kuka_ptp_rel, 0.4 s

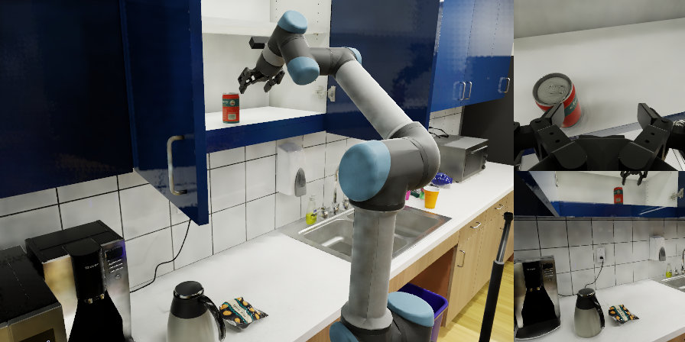R joints -197 -90 57 -105 -86 -3, 598 -28 757, 73 -16 -67, -21 -98 0, 85. Camera -359 854 850, 70 -66 -27, -68 -73 0

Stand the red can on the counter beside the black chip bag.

PTP_REL {A1 7.71, A2 1.35, A3 0.42, A4 -1.76, A5 -5.75, A6 5.18}
